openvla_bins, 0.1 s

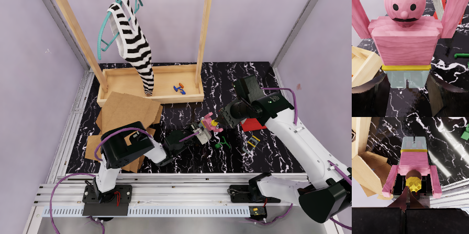R 162 4 728, -24 7 97, 53 85 7, 0. L 126 38 853, 79 -52 32, 54 84 3, 54. Camera 853, -2 -51 -86

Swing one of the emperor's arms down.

125 124 129 129 128 129 0 128 127 127 129 128 128 40
